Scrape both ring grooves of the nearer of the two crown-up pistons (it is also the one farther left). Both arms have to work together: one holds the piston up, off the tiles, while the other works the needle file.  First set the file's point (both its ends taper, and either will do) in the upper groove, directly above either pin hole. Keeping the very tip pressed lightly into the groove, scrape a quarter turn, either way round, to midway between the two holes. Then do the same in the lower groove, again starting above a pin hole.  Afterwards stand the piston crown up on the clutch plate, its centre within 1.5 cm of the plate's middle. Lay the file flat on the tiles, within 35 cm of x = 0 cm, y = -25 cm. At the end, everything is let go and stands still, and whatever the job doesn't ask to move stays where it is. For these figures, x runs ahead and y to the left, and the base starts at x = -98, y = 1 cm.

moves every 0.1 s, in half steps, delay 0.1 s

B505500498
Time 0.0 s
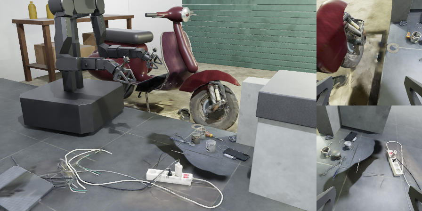C520 R465610656577549459462484409099e352590693 L509615787583553480468515407099e400591833

B510501497
B515501495
B519501495
R497504499 B520502494
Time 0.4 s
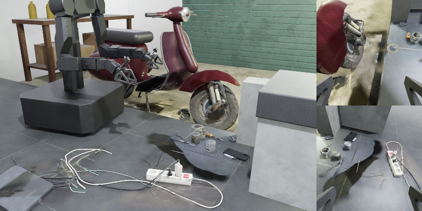C520 R466610655577549459462484409099e353590692 L510615786583553480468515407099e402591832

B520502494
B520502494
B520502494
B520502494
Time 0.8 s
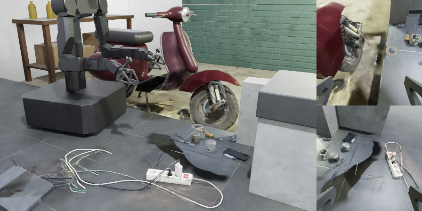C520 R469610652576549458461484410099e356590691 L515615782582553479467515407099e407591830

B520503494
B520503494
B520503494
B521503494
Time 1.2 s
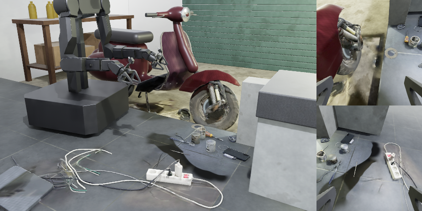C520 R472610649576549457460484410099e360590689 L520615779582553478466515407099e412591828

B521502494
B521502494
B520502494
B520503494
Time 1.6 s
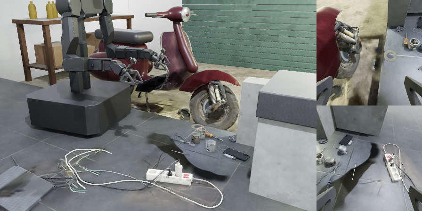C520 R475610647575549456458484410099e364590688 L524615775582553477465515408099e418591826

B520503494
B520503494
B520503494
B520502493
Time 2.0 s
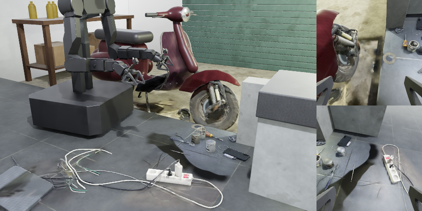C520 R478610644575549455457484411099e367590686 L529615772582553476463515408099e423591823

B520502493
B520502494
B520502494
B520502494
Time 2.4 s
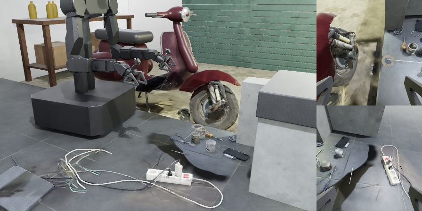C520 R481610641574549454456484412099e371590685 L533615768581553475462515409099e428591821

B520503494
B521503494
B521503494
B521502494
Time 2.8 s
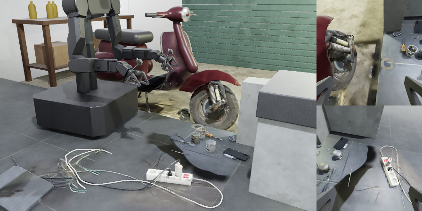C520 R484610638573549454455484412099e374590683 L538615765581553474461515409099e433591819

B520502494
B520502494
B520502494
B520502494
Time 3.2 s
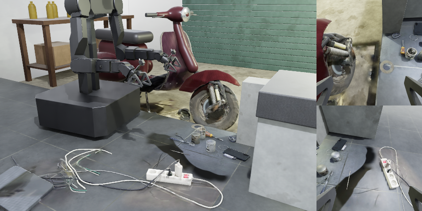C520 R488610635573549453454484413099e378590681 L543615761581553473460515410099e438591816

B520502494
B520502494
B520502494
B520502494
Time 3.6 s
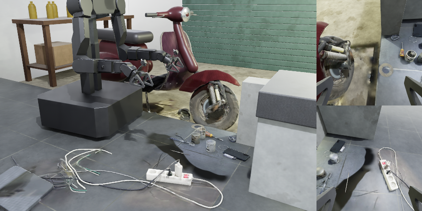C520 R491610632572549452453484413099e382590680 L547615757580553472459515410099e444591814

B520502494
B521501494
B521501494
B521501494
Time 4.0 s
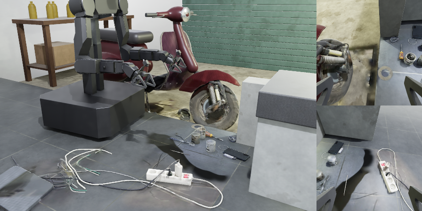C520 R493610629572549451452484414099e385590678 L552615754580553472458515411099e449591812

B521501493
B520501493
B520501494
B520500494
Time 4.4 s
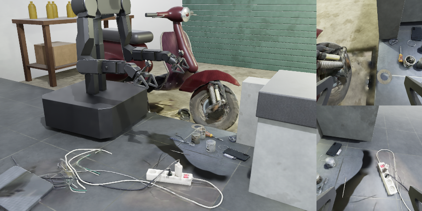C520 R496610626571549450451484414099e389590676 L556615750580553470457515411099e454591809

B520500494
B520500494
B521500494
B521500494
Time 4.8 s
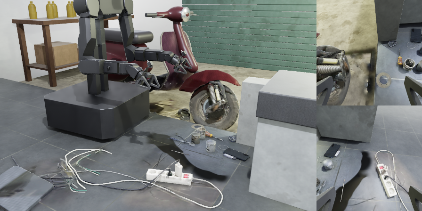C520 R499610623571549449450484415099e392590674 L560615746579553470456515412099e459591807

B521500494
B521500494
B520500494
B520500494
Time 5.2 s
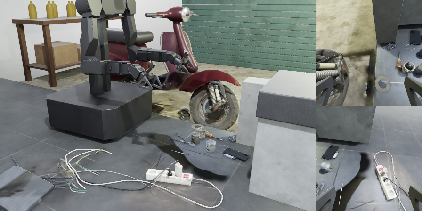C520 R502610619570549448449484415099e396590672 L565615742579553469455515412099e464591804

B520501494
B520501494
B520501494
B520500494
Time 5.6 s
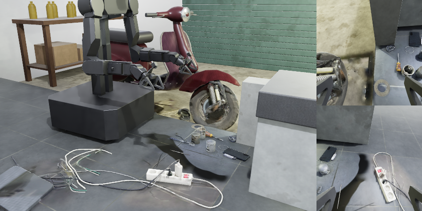C520 R505610616569549448448484416099e399590670 L569615738579553468454515413099e469591801

B521500494
B521500494
B521500494
B521500494
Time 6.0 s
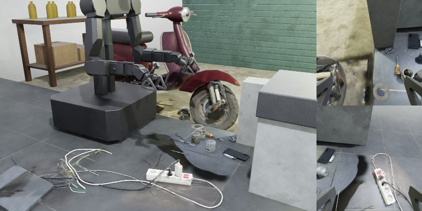C520 R507610613569549447447484417099e402590668 L573615734578553467453515413099e474591798

B520500494
B520500494
B520500494
B520501493
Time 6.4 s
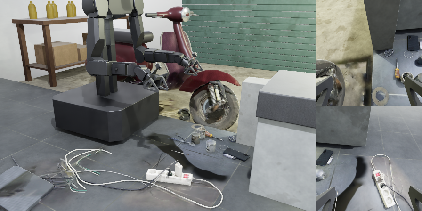C520 R510610610568549446446484417099e406590666 L577615730578553466452515414099e479591795

B521501494
B521501494
B521500494
B521500494
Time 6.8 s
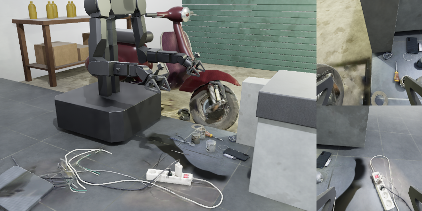C520 R513610606567549445445484418099e409590664 L581615726577553465451515414099e483591792

B520500494
B520500494
B520500494
B520500494
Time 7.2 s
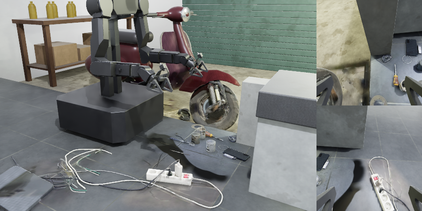C520 R515610603567549444444484419099e412590662 L585615722577553464450515415099e488591789

B521500494
B521501494
B521501494
B521501494
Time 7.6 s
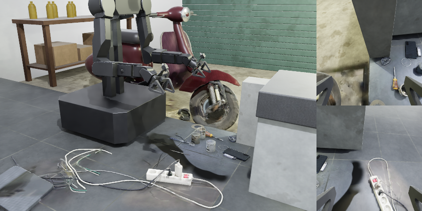C520 R518610599566549443443484419099e415590660 L589615717577553463449515416099e493591786

B521500494
B520500494
B520500493
B520500493
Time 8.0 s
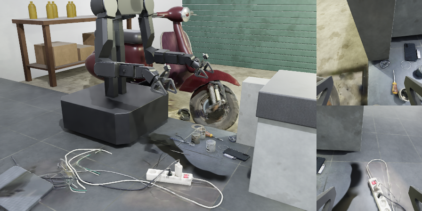C520 R520610596565549443442484420099e419590658 L593615713576553462448515416099e498591783

B520500494
B521500494
B521501494
B521501494
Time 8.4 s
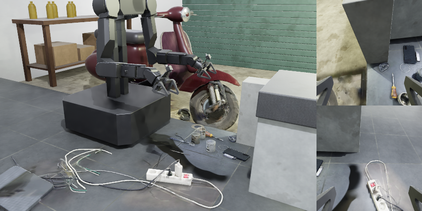C520 R523610592565549442441484421099e422590655 L597615709576553461447515417099e502591780

B521501494
B521500494
B521500494
B520500494
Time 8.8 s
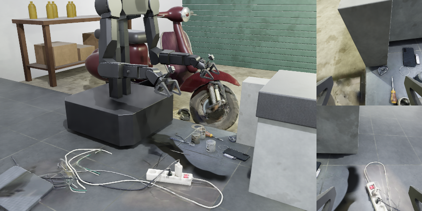C520 R525610589564549441440484421099e425590653 L601615704575553460446515418099e507591776

B520500494
B520501494
B520501494
B521501494
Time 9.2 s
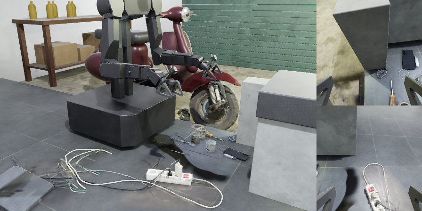C520 R528610585563549440439484422099e428590651 L604615700575553459445515418099e512591773

B521500494
B521500494
B521500494
B521500494
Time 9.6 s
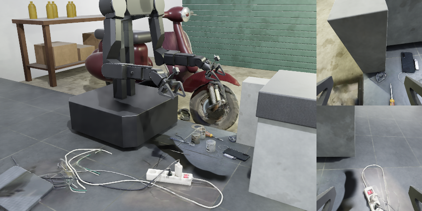C520 R530610582563549440438484423099e431590648 L608615695574553459444515419099e516591770

B521500493
B516500495
B510500497
B506500499
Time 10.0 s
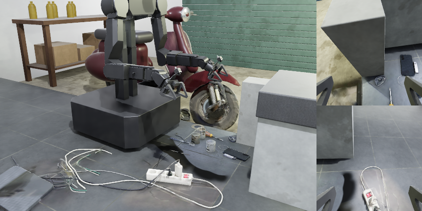C520 R532610578562549439437484424099e434590646 L612615691574553458443515420099e521591766

hold
hold
hold
hold
R505520506504500505460 L493510498504504502500
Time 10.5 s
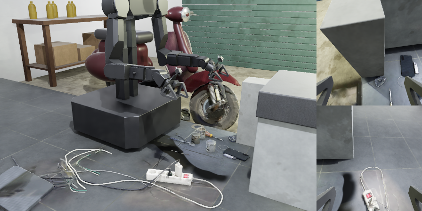C520 R533610578562549439437484424099e435590646 L612615690574553458443515420099e521591766

R511540512509500508460 L486518495509508506500
R516566518513498515460 L478526491513512508500
R527574523515498517479 L476528491513516508500
R531572525515498517495 L478532497516516508500
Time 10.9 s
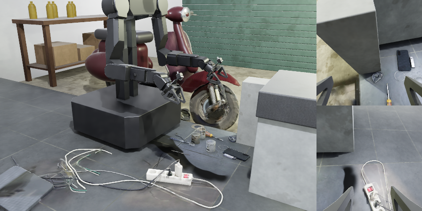C520 R533618579558557442439484423047e437590645 L609617688569558456437516424099e522591766

R529576526516498515500 L481534501519514509500
R525576524515498517500 L478536497517514510500
R522576523515498517500 L478534494514514509500
R523576525515498517500 L481534494516514508500
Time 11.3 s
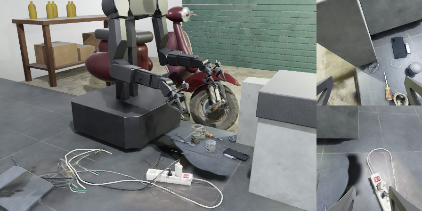C520 R537632583552568449441485421045e444590645 L604624687560567456429519432099e524590768

R525576527516498518500 L484532495516514508500
R526574525516496518500 L484530492515514507500
R525574524515496517500 L487528492515514507500
R522578523515498517500 L484530492516516508500
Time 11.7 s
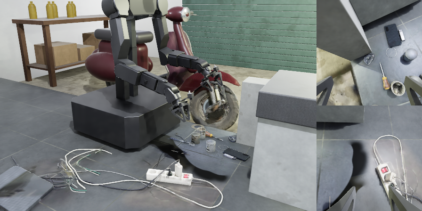C520 R541645587545578456443487419045e452589643 L598630686551575457421521442099e526590768

R521578529516498518500 L486530495516514508500
R524578532517498520500 L488530494516514508500
R524576529516496518500 L485532493516514508500
R520576527516496518500 L485532493515514507500
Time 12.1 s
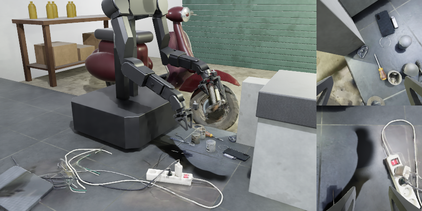C520 R545659591537586465445489417045e463585639 L593636684542582461415521452099e529589767

R516580528517498520500 L484534495516514508500
R512558533518498521500 L485510496516514508500
R505538531513498518500 L496500498511508505500
R498540521507498510500e555474477 L509498496
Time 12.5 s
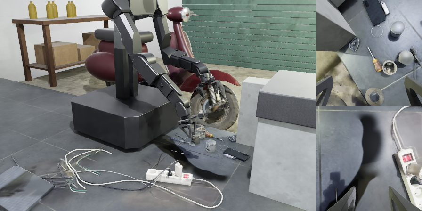C520 R549669593529591472447492416045e479576632 L588642683533588466409519462099e531588765

R483538517506498508500e525498489 L512516499e510514500
R488534521508498511500e515512497 L501504494503508500500e513520501
R496530515507498510500 L499508496506506501500
R515518504 L508508494
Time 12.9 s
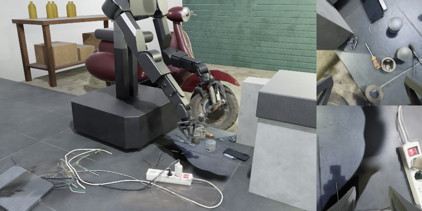C520 R547673596523594476447491415045e486572629 L587643684530590469408518465099e532589765

R517518503 L510514493
R512522506 L509518496
R512520506 L508514497
R518512514506498505500 L498492494504508502500
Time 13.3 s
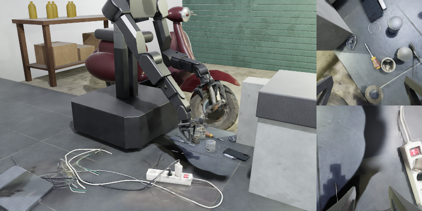C520 R548676596523594476448492415045e487574628 L587645683530590469408518465099e532592765

R517512513506498505500 L498492494504508502500
R517512503 L512494486498504494500
R502522499e495530504 L514510495
R493530500e491534504 L506516498
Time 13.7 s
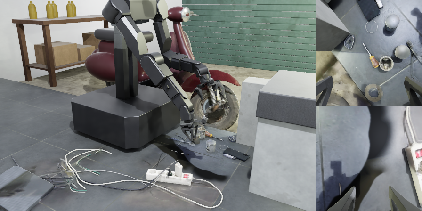C520 R551677597521595479449493414045e489575628 L586645683527591469407517468099e533595765

R494530499 L507518500
R499522508506500508500 L496494495504506502500
R497522510506500508500 L496496495507506502500
R506520505 L511496487498504497500
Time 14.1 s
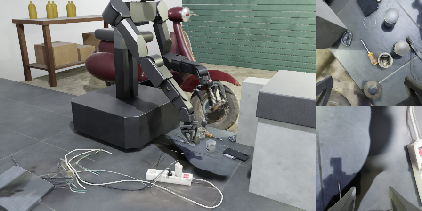C520 R550679598518596481449493414045e489579628 L585647683525593472406516470099e533598765

R506522501 L511510492
R501524502 L506518498
R501528502 L506520498
R506516508505500506500 L498528497506506501500
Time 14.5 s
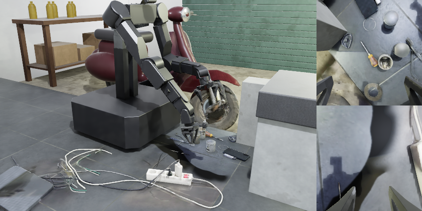C520 R551682598518597481449493414045e490581628 L585648682525592471406517471099e534601764

R506514508505500506500 L496522495506508501500
R512514503 L502512493
R504522502e495530504 L508504497
R496528501e492534503 L508502497
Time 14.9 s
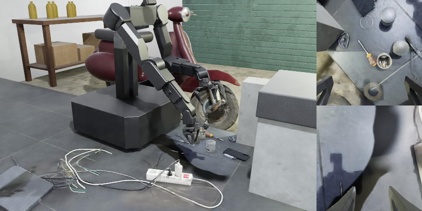C520 R552683600516597484449494414045e491583628 L584651682523594473405516474099e535604764

R499528498 L510498497
R501520512506500505500 L501512494503506500500
R498522511508500507500 L499514496503506500500
R505522506 L500512497
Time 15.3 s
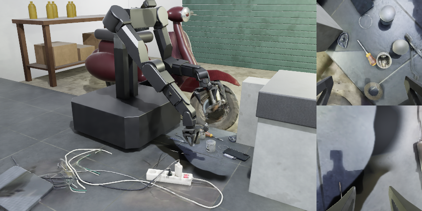C520 R551686600513598485450494414045e491586628 L584651682522594474404516476099e536606763

R507520500 L502508499
R503524500 L503504498
R502526503 L506502498
R501524502 L507500500
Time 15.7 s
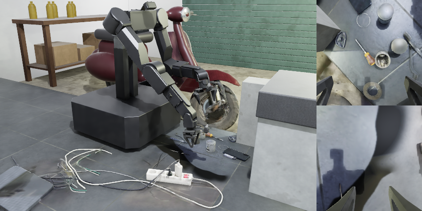C520 R552688600513598486450494414045e492588628 L583653682521594475404515477099e536609763

R508512511506500505500 L498518497507504502500
R507512510505500506500 L492520496505504504500
R514512505 L494514495
R506520501 L493512498e510518503
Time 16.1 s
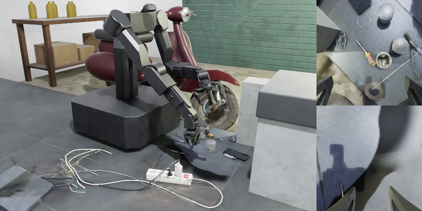C520 R553690602510599488450495413045e493590628 L584653681521595475404516479099e538612763

R498526501 L492510499e511518505
R497526500 L498506501
R497524500e492528503
R502512509506500505500e503520500 L489518495505506504500
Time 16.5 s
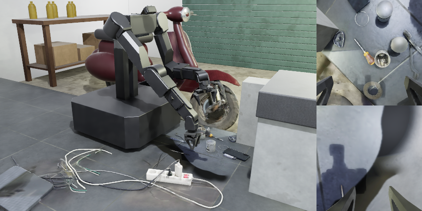C520 R553693602510599488451495413045e493593628 L583655681520595476403515479099e539614763

R505512506505500504500 L489516495506506505500
R507516502 L492512496
R510516500 L496506495
R509516498 L493508498e516514508
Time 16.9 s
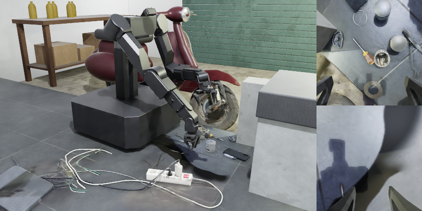C520 R552695604507599491450496413045e493596628 L582656681518596478403514482099e540616762

R508518497 L495504496e519512509
R506516515505500504500 L490520500508508501500
R500520517506500505500 L489520498505506504500
R507518510 L488518497
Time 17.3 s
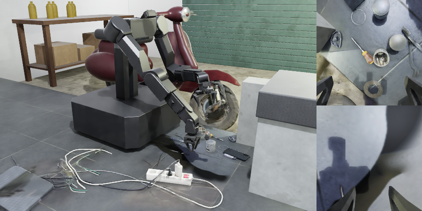C520 R552698605505600492450496413045e494599629 L581657680517596479402514485099e543618763

R504522499 L494510499
R497520517505500506500 L485526496508506507500e526508501
R497522517505500506500 L488522494505506504500e531504502
R504522512 L497518502506502501500
